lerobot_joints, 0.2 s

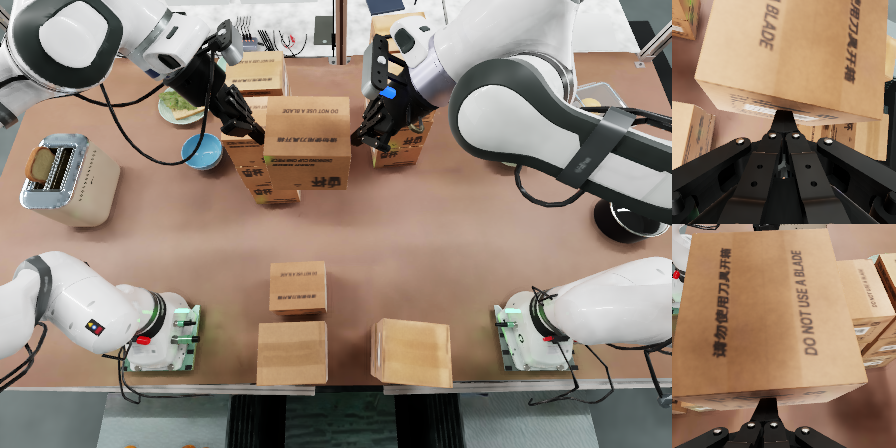R joints 22 -22 28 -119 36 124 -50, 275 -15 496, 3 56 -83, 100 -6 0, 0. L joints -35 -30 -2 -125 -34 104 43, 276 161 506, -17 -53 -83, -93 -18 31, 0. Camera -96 15 1025, 36 1 -93, 0 -100 -1
{"right_j1.pos": 21.5, "right_j2.pos": -21.7, "right_j3.pos": 28.1, "right_j4.pos": -118.9, "right_j5.pos": 36.1, "right_j6.pos": 123.8, "right_j7.pos": -49.8, "right_grip.pos": 0, "left_j1.pos": -35.2, "left_j2.pos": -29.8, "left_j3.pos": -1.7, "left_j4.pos": -124.8, "left_j5.pos": -33.9, "left_j6.pos": 103.6, "left_j7.pos": 42.9, "left_grip.pos": 1}

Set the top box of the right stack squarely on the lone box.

{"right_j1.pos": 23.9, "right_j2.pos": -22.7, "right_j3.pos": 30.9, "right_j4.pos": -121.4, "right_j5.pos": 39.1, "right_j6.pos": 129.3, "right_j7.pos": -48.5, "right_grip.pos": 0, "left_j1.pos": -35.5, "left_j2.pos": -35.5, "left_j3.pos": -5.0, "left_j4.pos": -131.2, "left_j5.pos": -31.8, "left_j6.pos": 104.3, "left_j7.pos": 42.0, "left_grip.pos": 0}
